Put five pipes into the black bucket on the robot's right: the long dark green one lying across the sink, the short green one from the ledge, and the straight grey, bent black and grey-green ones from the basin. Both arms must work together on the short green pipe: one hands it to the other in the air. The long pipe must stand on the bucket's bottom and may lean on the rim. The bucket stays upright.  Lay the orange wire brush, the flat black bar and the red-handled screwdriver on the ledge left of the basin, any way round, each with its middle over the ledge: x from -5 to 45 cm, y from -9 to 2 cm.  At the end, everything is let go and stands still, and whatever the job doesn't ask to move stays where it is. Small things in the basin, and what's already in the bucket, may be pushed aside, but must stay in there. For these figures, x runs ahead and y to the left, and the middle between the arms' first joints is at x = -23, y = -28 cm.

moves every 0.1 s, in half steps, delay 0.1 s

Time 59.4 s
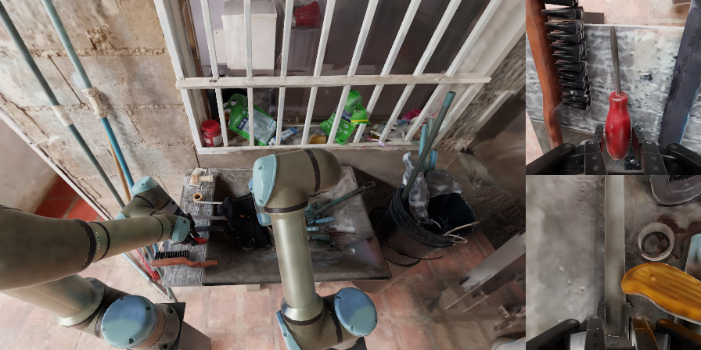C550 R513759423520592535501535406023 L435727354541589479496524597038

R497482508500500500477 L498486502
R497466514502502500478 L496474502
R493434511 L494458505
R488416501 L492456505
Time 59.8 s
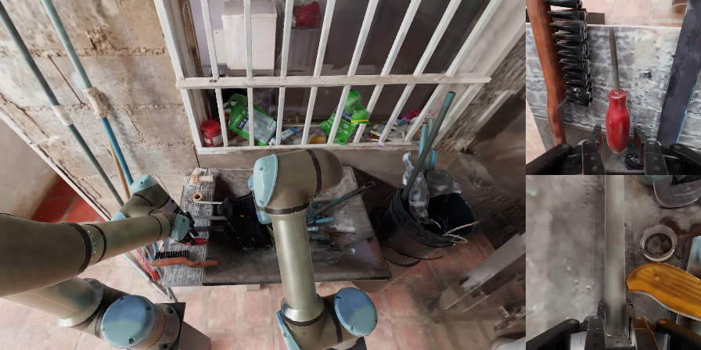C550 R513755424520592535501535407023 L434724354541589479496525597039

R484396479 L493448507
R485394465 L490444505
R492404422 L490434505
R497416392 L489428507
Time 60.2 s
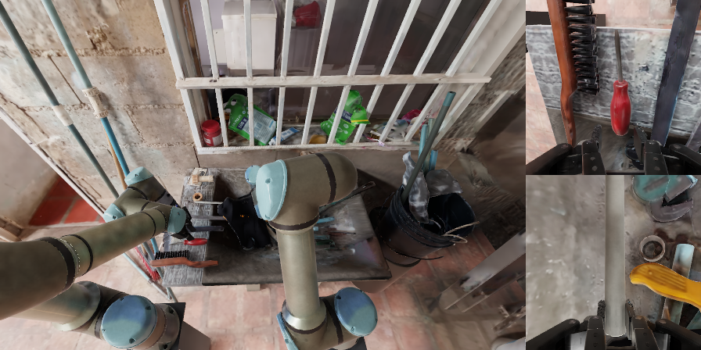C550 R510737418520591535501536407023 L433714355541589479496525597039

R507426367498498500490 L491430507
R513426368 L491436507
R534420378494494505490 L492450503
R549410389493492509490 L492458505
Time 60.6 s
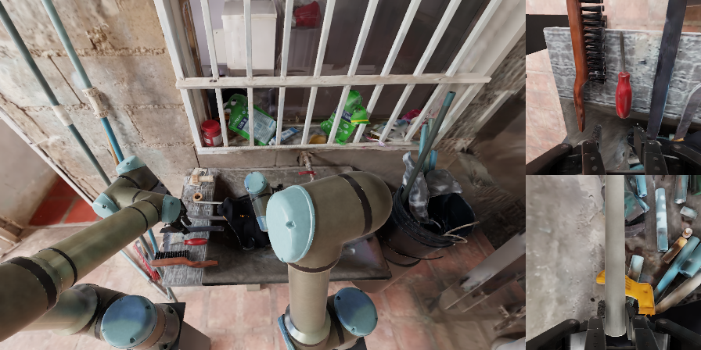C550 R513724394519592534502534406023 L431702356541589479496524597039

R574398416485486512490 L496476502
R588396437483484514490 L498488502
R602396456479480516490
R605396461481480516490
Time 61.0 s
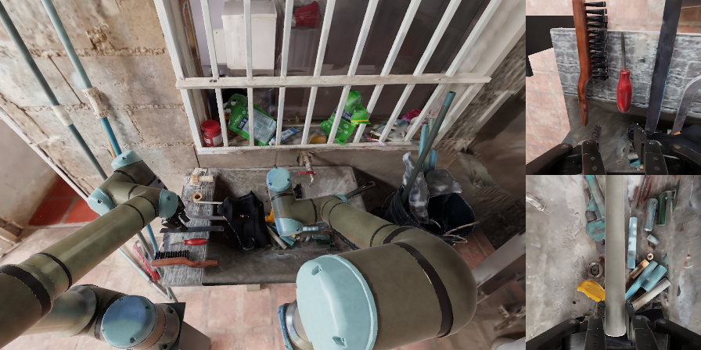C550 R528706381508596525509525403023 L431699356541589479496524597039

R607394465479480516490
R605392467479482516490
R607392467479482516490
R605392467481480516490
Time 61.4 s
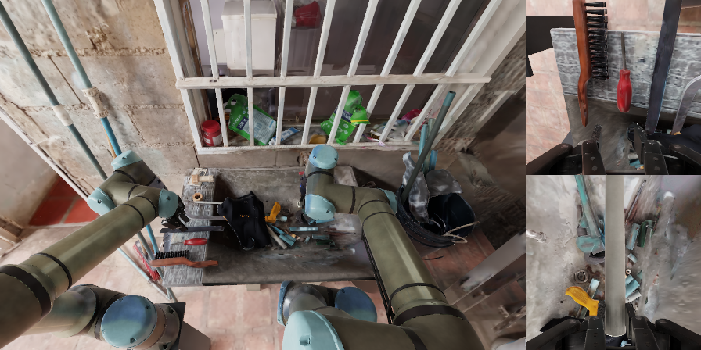C550 R547687374496599512519513403023 L431699356541589479496524597039

R607394465481480516490
R607394465479480516490
R609396465477480516490
R609396467477478516490
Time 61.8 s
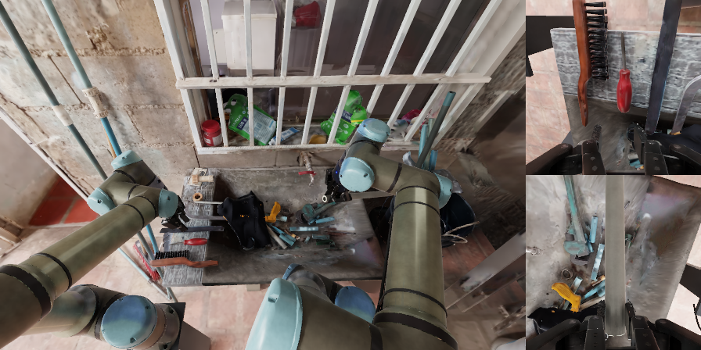C550 R566668368485599498531502405023 L431699356541589479496524597039

R615402466476478518490
R619406468474476521490
R626414469472474523490
R628416471470470523490
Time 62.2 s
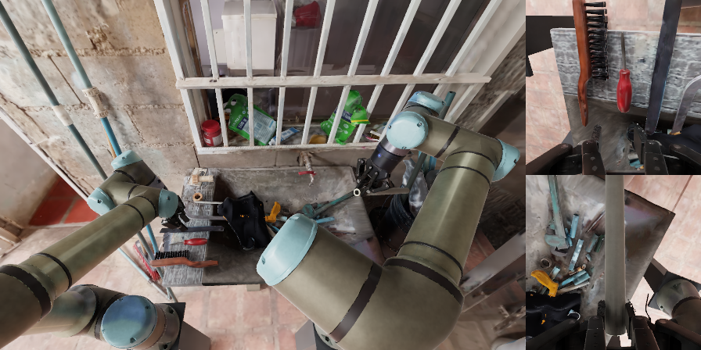C550 R587651362474594479545492411023 L431699356541589479496524597039

R632424473466468525490
R636430474464466526490
R641438478461464528490
R643442480461462530490
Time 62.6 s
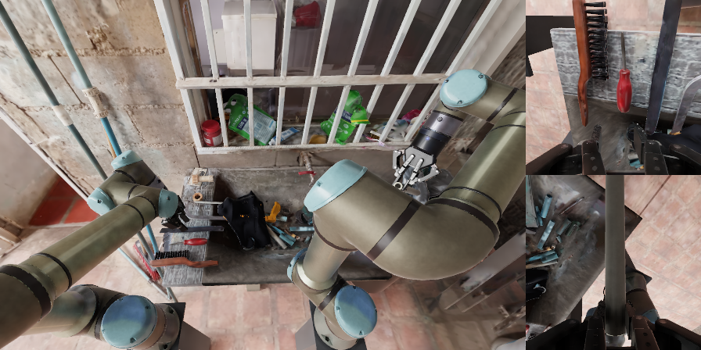C550 R608639358467584456562484423023 L431699356541589479496524597039

R647452483457460532490
R649458483455460535490
R647468487455458533490
R644474490455458533490
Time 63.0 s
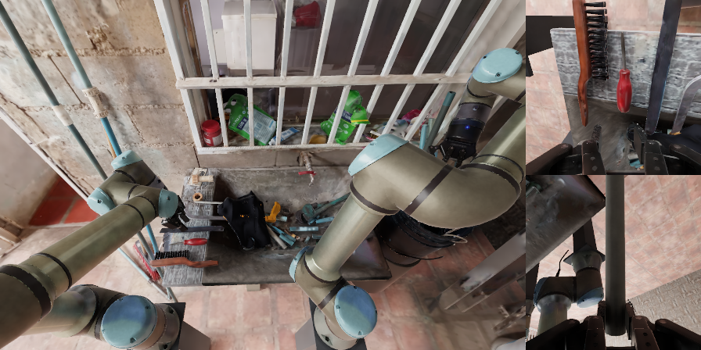C550 R638629354468557425584481450023 L431699356541589479496524597039

R620484494463466528490
R598488496468472523490
R552494497485486514490
R522498500495494507490
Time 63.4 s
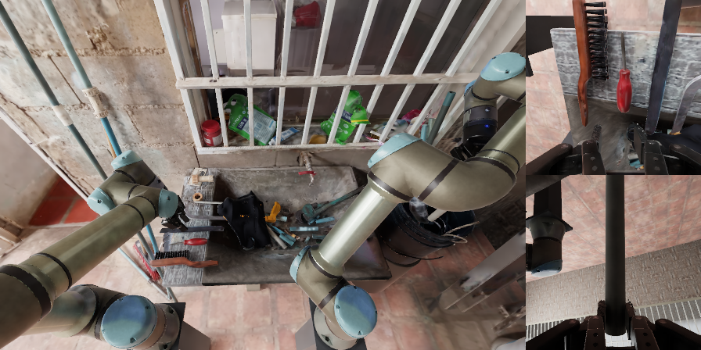C550 R657627353477536410595487470023 L431699356541589479496524597039

hold
hold
hold
hold
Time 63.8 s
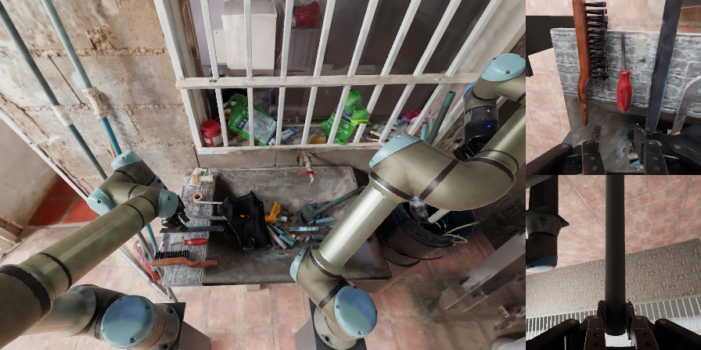C550 R656627353476537410594487470023 L431699356541589479496524597039

R503528506500508500490
R505556514500516502490
R510596523502528504490
R511614529505532508490
R513628533505538508490
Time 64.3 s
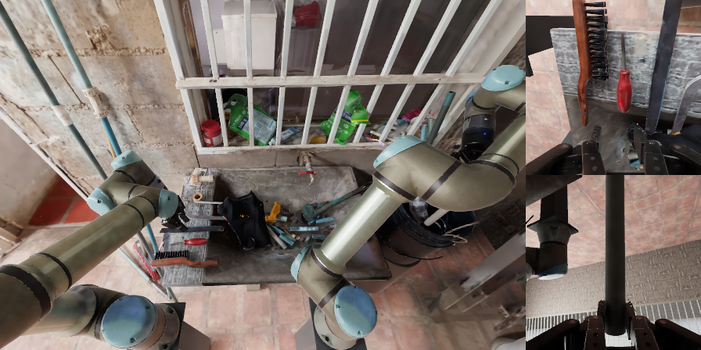C550 R658641357463537415589490456023 L431699356541589479496524597039

R512630535503538508490
R513632533503538506490
R513630531505538506490
R515622525505536506490
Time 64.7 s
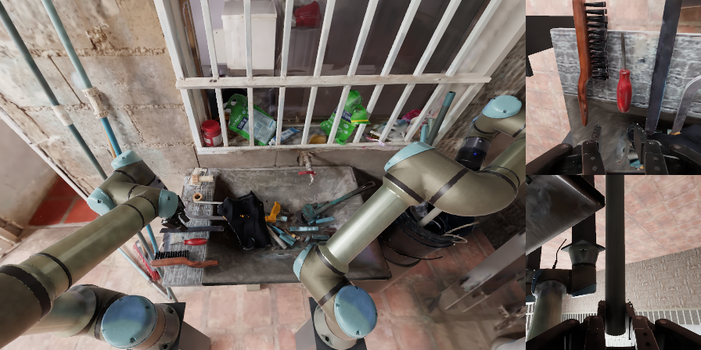C550 R660664363443537427577495436023 L431699356541589479496524597039

R512612523505534506490
R512600517504528504490
R512596515504528502490
R511592513504526502490
